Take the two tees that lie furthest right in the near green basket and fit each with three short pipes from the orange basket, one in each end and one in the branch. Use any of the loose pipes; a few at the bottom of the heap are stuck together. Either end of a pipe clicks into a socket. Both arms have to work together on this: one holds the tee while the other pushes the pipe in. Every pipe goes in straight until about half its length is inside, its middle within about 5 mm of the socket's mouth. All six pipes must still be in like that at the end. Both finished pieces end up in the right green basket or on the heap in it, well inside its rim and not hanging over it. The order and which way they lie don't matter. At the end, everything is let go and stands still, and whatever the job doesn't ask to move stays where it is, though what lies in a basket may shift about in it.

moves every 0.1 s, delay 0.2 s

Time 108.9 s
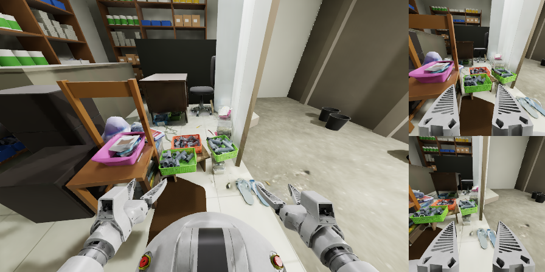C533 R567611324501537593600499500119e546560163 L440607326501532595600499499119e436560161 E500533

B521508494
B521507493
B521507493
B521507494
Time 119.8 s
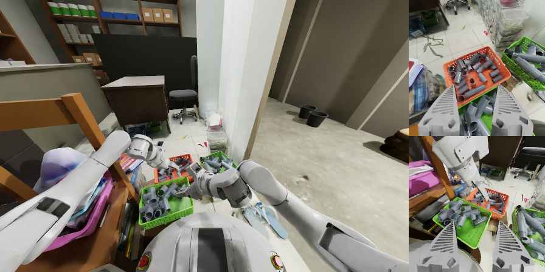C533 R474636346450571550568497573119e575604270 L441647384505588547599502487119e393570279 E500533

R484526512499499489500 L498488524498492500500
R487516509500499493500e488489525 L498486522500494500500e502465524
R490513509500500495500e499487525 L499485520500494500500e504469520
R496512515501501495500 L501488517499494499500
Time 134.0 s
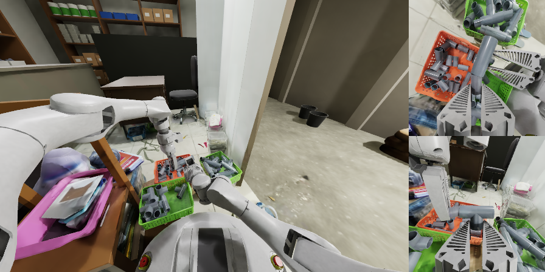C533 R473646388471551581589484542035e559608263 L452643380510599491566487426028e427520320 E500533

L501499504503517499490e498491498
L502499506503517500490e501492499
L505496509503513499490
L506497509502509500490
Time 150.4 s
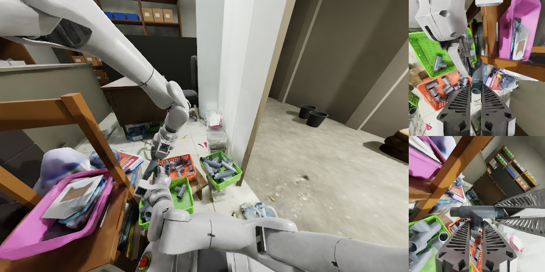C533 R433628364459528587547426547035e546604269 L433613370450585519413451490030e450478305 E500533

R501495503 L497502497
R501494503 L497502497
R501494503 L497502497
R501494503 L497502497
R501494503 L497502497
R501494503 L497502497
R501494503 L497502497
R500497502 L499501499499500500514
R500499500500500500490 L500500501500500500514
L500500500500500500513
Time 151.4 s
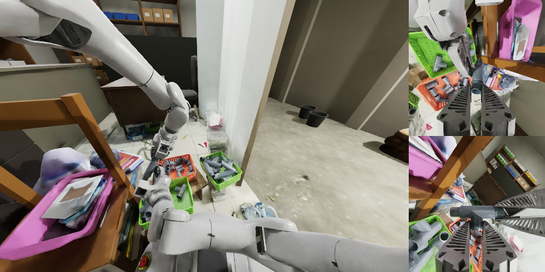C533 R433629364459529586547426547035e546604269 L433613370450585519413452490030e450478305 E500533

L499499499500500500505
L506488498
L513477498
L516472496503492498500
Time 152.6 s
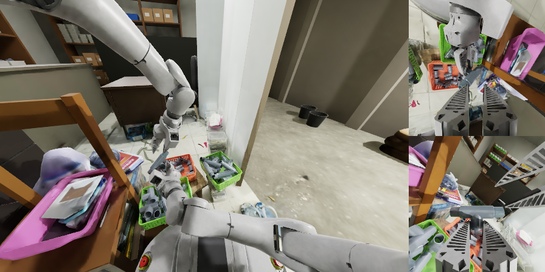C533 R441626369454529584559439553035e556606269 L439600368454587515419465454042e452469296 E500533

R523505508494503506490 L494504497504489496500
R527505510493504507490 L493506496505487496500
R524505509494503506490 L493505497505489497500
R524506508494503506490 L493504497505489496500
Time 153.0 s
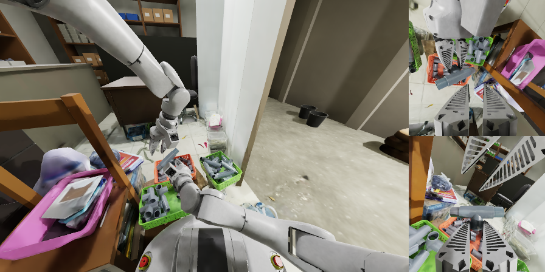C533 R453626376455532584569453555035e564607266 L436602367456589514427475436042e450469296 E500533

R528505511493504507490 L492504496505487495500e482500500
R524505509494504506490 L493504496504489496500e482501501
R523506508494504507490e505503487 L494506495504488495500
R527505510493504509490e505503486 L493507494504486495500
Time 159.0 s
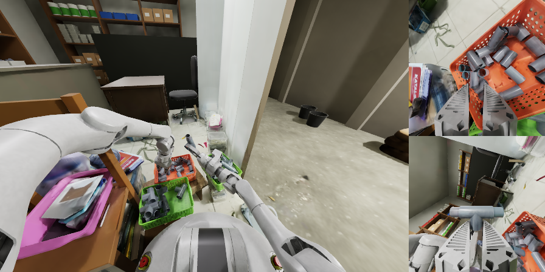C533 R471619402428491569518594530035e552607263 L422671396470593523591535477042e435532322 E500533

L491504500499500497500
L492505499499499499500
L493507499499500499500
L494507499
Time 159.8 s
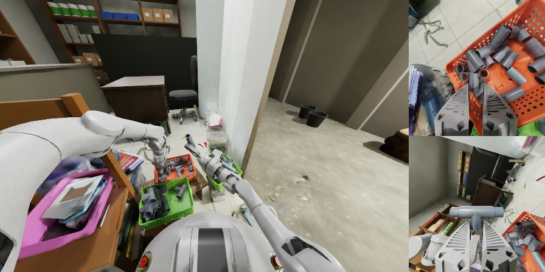C533 R471619402428491569518594530035e552607263 L420675398481596521594524476042e434535322 E500533

L495507499
L495507499499500499500
L496507500
L495504499
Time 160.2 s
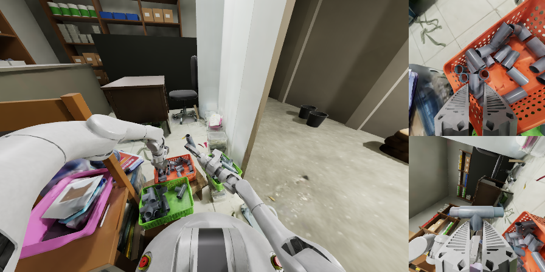C533 R471619402428491569518594530035e552607263 L420677398484597521594521475042e436537322 E500533

L497502498
L497501498
L496501498e495500499
L496501498e495499499
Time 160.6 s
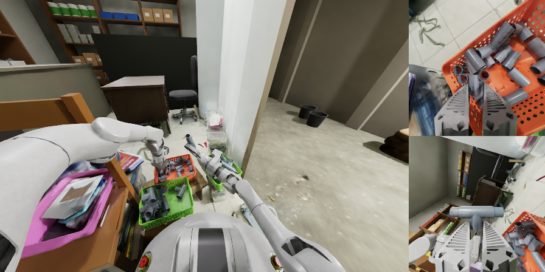C533 R471619402428491569518594530035e552607263 L420679399485597521595520475042e438539322 E500533

L492502494
L495500498
hold
hold
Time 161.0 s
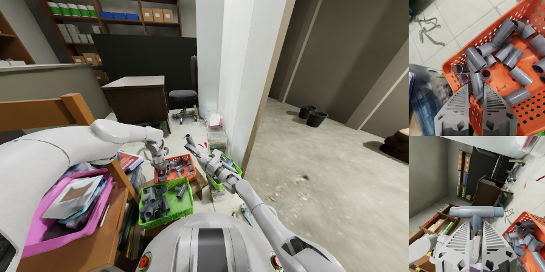C533 R471619402428491569518594530035e552607263 L418679398484597520594521474042e437540321 E500533

hold
L498500500
hold
hold
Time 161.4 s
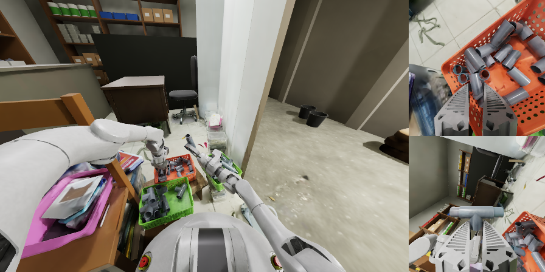C533 R471619402428491569518594530035e552607263 L419679398484597520594521475042e437540321 E500533

hold
hold
L500500500500500500460
L501500500500500500460
L501500500500500500472
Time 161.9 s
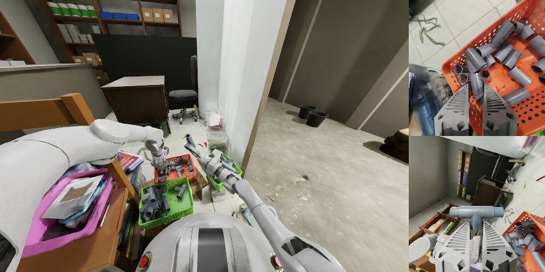C533 R471619402428491569517594530035e552607263 L419679398484597520594521475036e437540321 E500533

L501500500500500500472
L503490498500500500472
L504480496
L509468495501500497490
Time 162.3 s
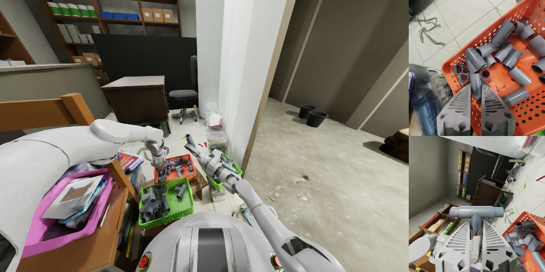C533 R471619402428491569517594530035e552607263 L419679398483597520594522475029e435538321 E500533

L511461494502501495490
L520454493503502490490
L529450493504503487490
L537450493505504485490e449471471
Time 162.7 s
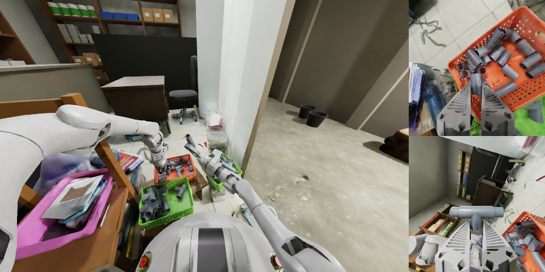C533 R471619402428491569517594530035e552607263 L422667394487597520595518473029e423527318 E500533

L542453492506505483490e452480468
L537460485505505484490
L541460488505505483490
L545456493506504483490
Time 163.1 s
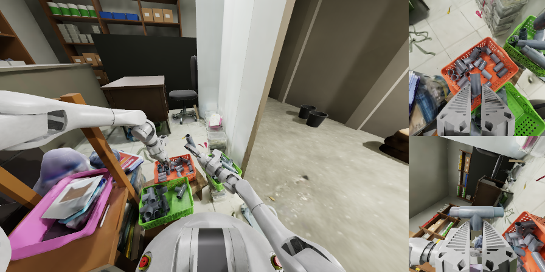C533 R471619402428491569517594530035e552607263 L437649390509596526594500467029e405516308 E500533

L544457492505504485490
L546459501504504487490
L547462510503503489490e498500498
L530477509502501494490e500503501
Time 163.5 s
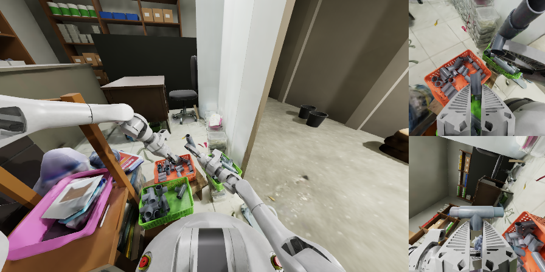C533 R471619402428491569517594530035e552607263 L451636386528591530591485461029e396512299 E500533

L509501496
L501505495
L502501498
L503501498
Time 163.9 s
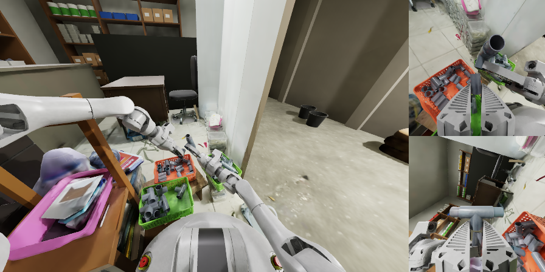C533 R471619402428491569517594530035e552607263 L463626389537587533588478459029e395512298 E500533

L502501498
hold
hold
hold
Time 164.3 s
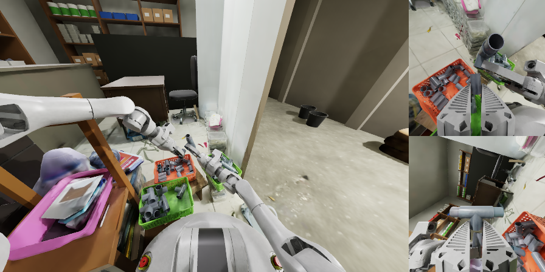C533 R471619402428491569517594530035e552607263 L463626389537587532588478459029e395512299 E500533

L500497503502503500490
L500494506503506500490
L500493509503507501490
L499493509503505501490
L503493508502503501490
L504494507
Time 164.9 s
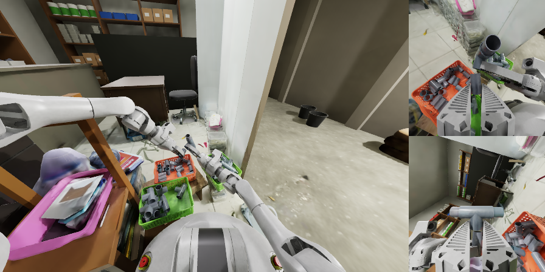C533 R471619402428491569517594530035e552607263 L463626390539587532586479453029e396512299 E500533

L506494505502503501490
L506495501503505501490
L503496503505511502490
L501496505506515502490
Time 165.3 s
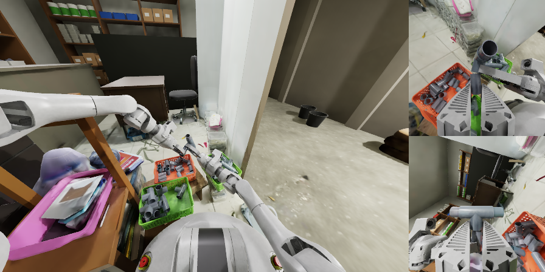C533 R471619402428491569517594530035e552607263 L465624391539586531584481449029e397511300 E500533

L499496508506516502490
L500496510506516502490
L501495512505512501490
L503494514504508501490e504503505
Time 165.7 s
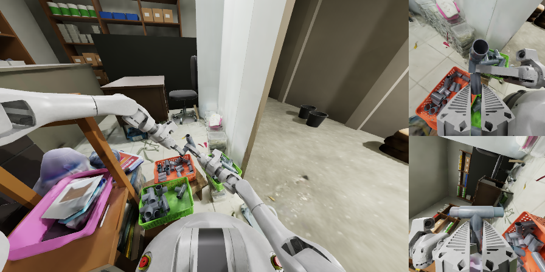C533 R471619403428491569517594530035e552607263 L464624392542586529572487432029e398511301 E500533

L503494512504504500490
R498501498 L505495509
R497502496 L507493510
R497501496 L509492513
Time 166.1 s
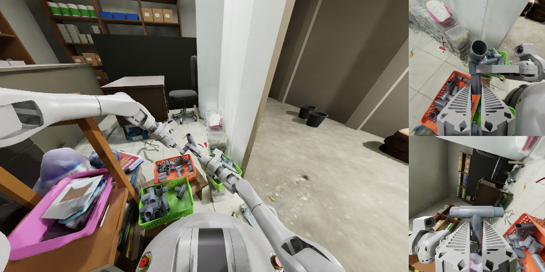C533 R472618404429491570518594530035e552607263 L464624394544586527565490425028e400512303 E500533

R496501496 L510491514
R494501494 L510490513
R493500493 L500500500500500500490
R492500492 L500500500
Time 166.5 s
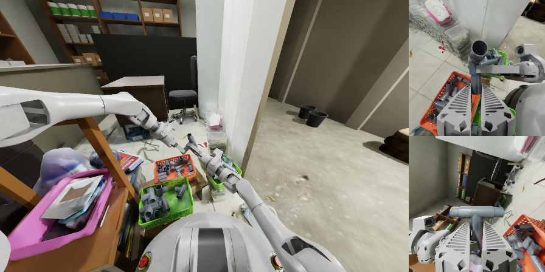C533 R474619405430491571519594530035e552607263 L466624396543586526565490425028e401512304 E500533

R492501492 L501498502
R493500493 L502497503
R493500493 L502497503
R493500493 L498498498
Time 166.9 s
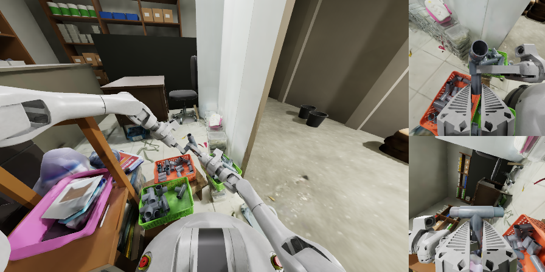C533 R474619405430491571519594530035e552607263 L466624396543586526566490425027e402512304 E500533

R493500493 L495499495501499499490
R494500494 L494499493
R497499497 L497499496
L500498497499492497490
L501498498498485495490
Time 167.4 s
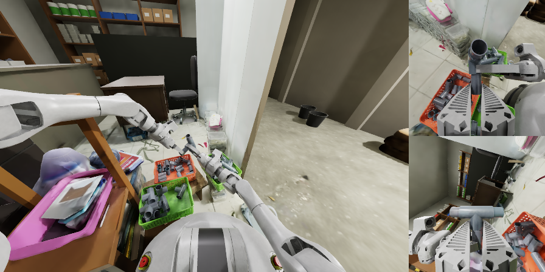C533 R471619403429491569517594530035e552607263 L464625393543586526566489426027e399512302 E500533

L499500497498489497490
L499500497498489497490
L500499496498485496490
L499501494497483496490
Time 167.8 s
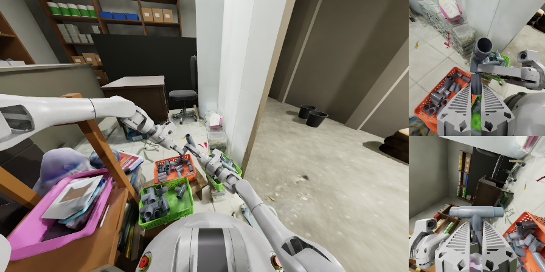C533 R471618403428491569517594530035e552607263 L464624392543585531576484437027e395514299 E500533

L499501494497484495490
L500499498499489496490e490509490
L500498501501495498490e494507494
hold
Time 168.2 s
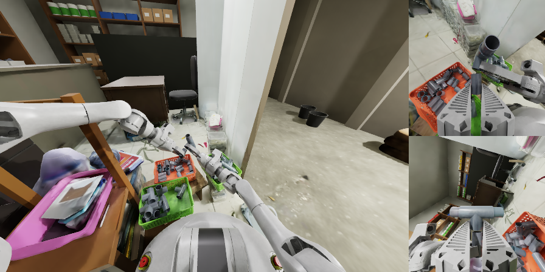C533 R471618403428491569517594530035e552607263 L464625390541584536587477456027e392516295 E500533

hold
L500499502
L500499502
L500499502
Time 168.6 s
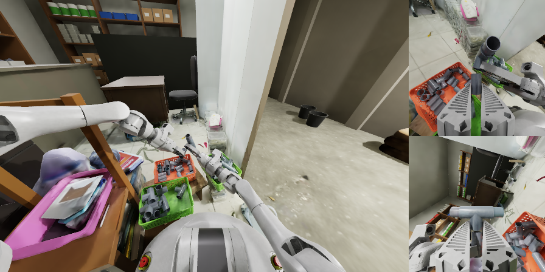C533 R471619403428491569517594530035e552607263 L464625389541583538587476458027e390517294 E500533

hold
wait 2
L500497502497500502490
L501494504493499504490
L504493505495500503490
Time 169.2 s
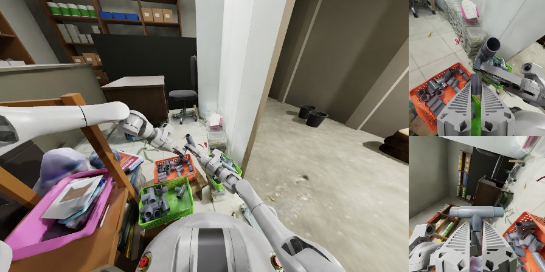C533 R471619403428491569517594530035e552607263 L464625390541583538588476459027e391517295 E500533

L507494506
L507496502501503501490
L506496499502506501490
L503497499504511502490
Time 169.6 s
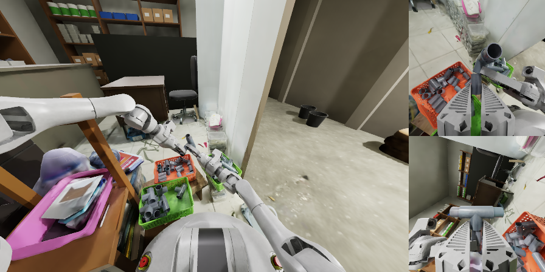C533 R471619403428491569517594530035e552607263 L465623392538586534589476460027e395515299 E500533

L500499500505515503490
L499499503505516503490
L499498504504516503490
L501497506503512502490
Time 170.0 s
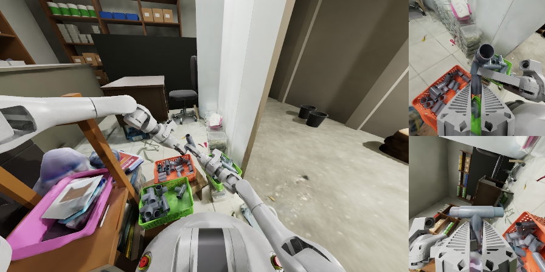C533 R471619403428491569517594530035e552607263 L466623393541585533582482445027e396514300 E500533

L502496509503508501490
L502496508502505500490
L503496508
L504496508
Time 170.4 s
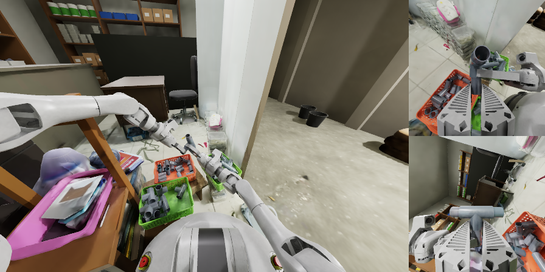C533 R471619402428491569517594530035e552607263 L466623395543585530573487433027e398514301 E500533

L506495509
L506495508
L505495508
L505495507
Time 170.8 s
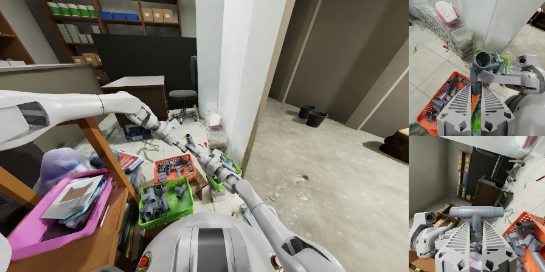C533 R471619403429491569517594530035e552607263 L467622397544585530572487432027e400513303 E500533

L504494507e504503504
R499499499 L504494507e503503503
R498500498 L504496508
R497501497 L503496507
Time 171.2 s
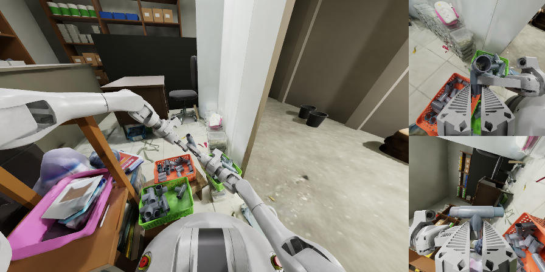C533 R472618403429491570518594530035e552607263 L469621399543585529572486432027e402513305 E500533

R496500497 L502495506
R495500496 L502495506
R495500496 L502495506
R495500496 L501495506
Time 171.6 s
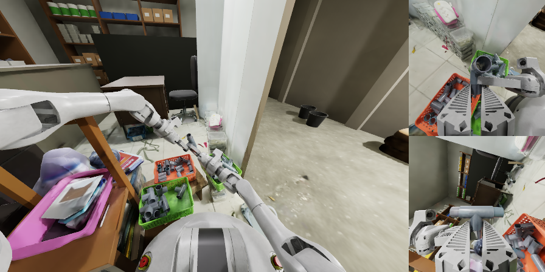C533 R473619404430491570518594530035e552607263 L470621399543585528572486432027e403514306 E500533

R495500496 L501495505
R495500496 L501494505
R495500496 L501494505
R495500496 L501495505
R497500498 L501497503501500500517
R500499500500500500490 L500499501500500500517
L496493499500500500516
L493488495
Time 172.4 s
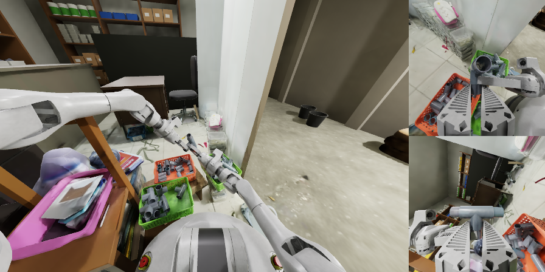C533 R473619404429491570518594530035e552607263 L469621399543586529572486432033e402514306 E500533

L488483491500499501500
L485481489500497501500
R513504496500497495490 L483481489499494502500
R527509491499495490490 L480483489499491502500
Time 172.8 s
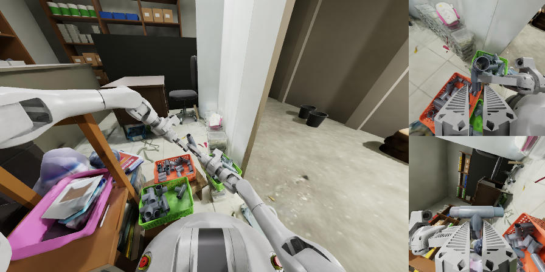C533 R473619404429491570518594530035e553607263 L467617397543586529573486433042e400512303 E500533

R528509493499496491490 L485487491499493502500
R526509491500495490490 L483496492499493502500
R530511490499493487490 L480503493499491503500
R526507494499495490490 L484504495499493502500
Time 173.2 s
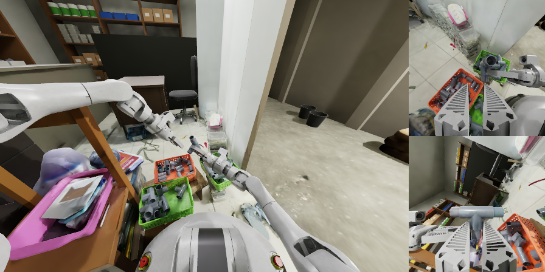C533 R480622401425500566527591531035e561608263 L461612394538587533580488441042e395510298 E500533

R525505494500495489490 L487509497498492502500
R528507492500493486490 L487515499498490503500
R534507492500492484490 L487520500498489503500
R534507492500492483490 L490521501499489503500
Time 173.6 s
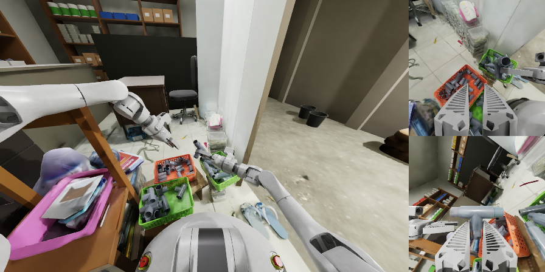C533 R490627396421514559539587532035e572606265 L455614393531588536587490452042e393511296 E500533

R533507493499492483490 L491521502499488503500
R532506494499491483490 L493521502498488502500
R531505494500491484490 L494522503498489502500
R531505494500492483490e520482520 L493522503499489503500
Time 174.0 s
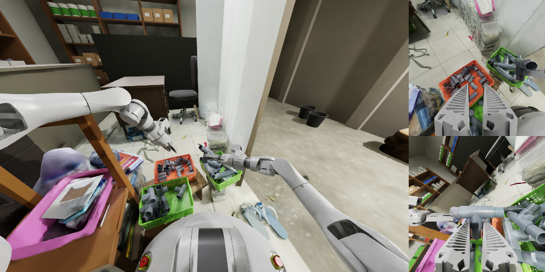C533 R503631392420533549554576536035e585601271 L450622394520590538594493467042e394514297 E500533

R532506493500492483490e519480519 L493523503499488503500
R531505493500491483490 L495524502498488503500
R532506494500491483490 L497526501498489503500e507517510
R533504495500492483490 L496527502499489503500e507518510
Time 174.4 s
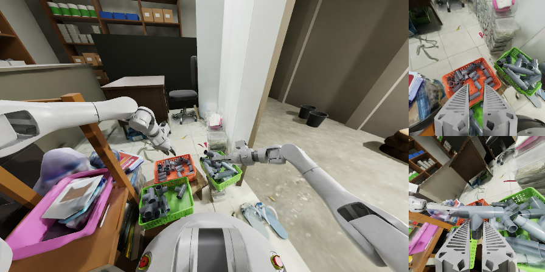C533 R514635388424552539565563542035e593594278 L446631395510591539599496484042e396517300 E500533

R534505494500492483490 L498534498498488502500
R535505494500492484490e523470515 L500535499498488502500
R536504495500492484490e524469513 L502522500499494501500
R536499499501494486490 L502509499
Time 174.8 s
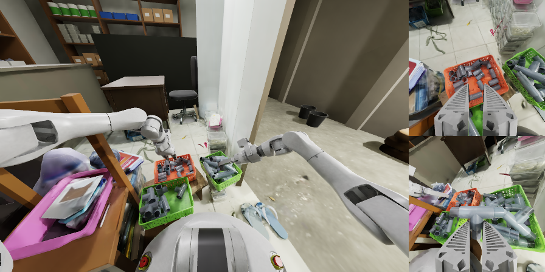C533 R526641383435570529572547550035e599585285 L445642396500592538600500501042e399523304 E500533

R527497501501496490490
R521500498501497493490
R518502498500497494490e513483502 Le504492503
R516502497500497495490e513483502 Le505491503
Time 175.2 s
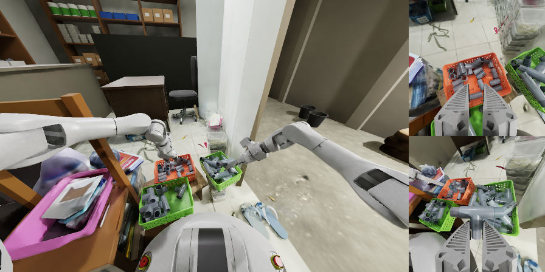C533 R537643381445580523575535556035e605576288 L445646395498593538600500504042e401525306 E500533

R515494505502499496490 L503493506
R512496503501499497490 L502497502
R509500499500499497490 L500502498
R508499500 L500502498
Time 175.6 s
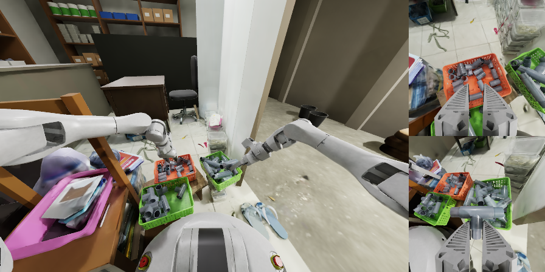C533 R542644380449584522575530559035e609572289 L445645396498592538600500504042e401524306 E500533

R507500500500499498490e508488500
R507501499500499498490e509486501 Le504491503
R508493507502500498490 Le505491503
R507495505 L501494504
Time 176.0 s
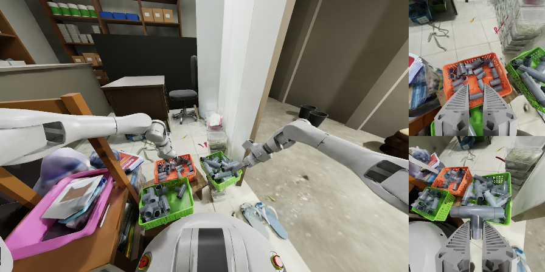C533 R545647377452586519575528560035e610570289 L445647395498593537600500504042e402523307 E500533

R502498501
R502499501 L499503498
L499502498
R501498501
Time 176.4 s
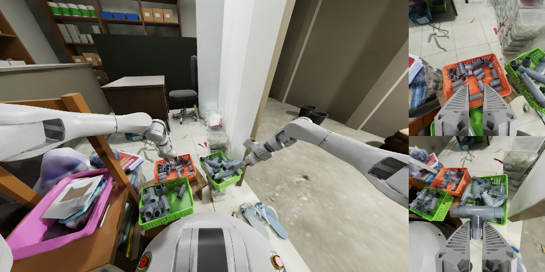C533 R547646379454586520575526560035e612568289 L445646396498593538600500504042e403521307 E500533

R501498501
R501499501
hold
hold
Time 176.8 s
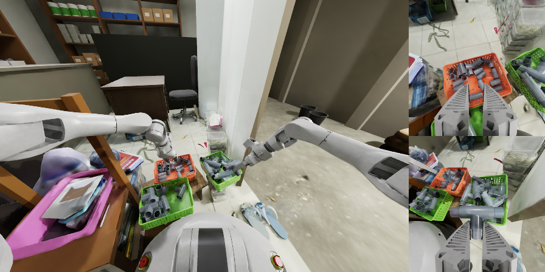C533 R547646379454586520575526560035e611568290 L445646396498593538600500504042e403521307 E500533

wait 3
R495498510501494495490
R490497520502488491490
R485489528503486490490
R485487528504486490490
R485487526504486490490
